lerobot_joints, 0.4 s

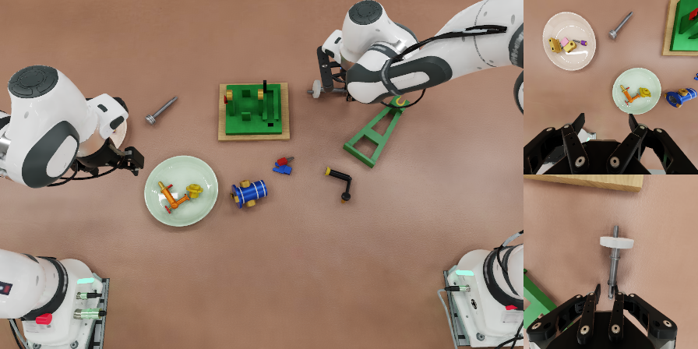R joints 15 35 15 -111 -24 143 -48, 538 -240 15, 4 -9 -99, 99 10 3, 32. L joints -14 -41 -23 -166 -19 123 -22, 238 353 195, -6 0 -100, 2 -100 0, 88. Camera -66 13 1039, 33 1 -94, -2 -100 -2
{"right_j1.pos": 14.7, "right_j2.pos": 35.2, "right_j3.pos": 15.0, "right_j4.pos": -111.2, "right_j5.pos": -24.2, "right_j6.pos": 142.7, "right_j7.pos": -48.4, "right_grip.pos": 36, "left_j1.pos": -14.4, "left_j2.pos": -40.7, "left_j3.pos": -23.3, "left_j4.pos": -165.8, "left_j5.pos": -19.1, "left_j6.pos": 122.9, "left_j7.pos": -21.8, "left_grip.pos": 100}

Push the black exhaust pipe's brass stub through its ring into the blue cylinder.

{"right_j1.pos": 14.4, "right_j2.pos": 34.9, "right_j3.pos": 15.2, "right_j4.pos": -111.7, "right_j5.pos": -24.0, "right_j6.pos": 143.5, "right_j7.pos": -48.5, "right_grip.pos": 36, "left_j1.pos": -14.4, "left_j2.pos": -40.7, "left_j3.pos": -23.3, "left_j4.pos": -165.8, "left_j5.pos": -19.1, "left_j6.pos": 122.9, "left_j7.pos": -21.8, "left_grip.pos": 100}
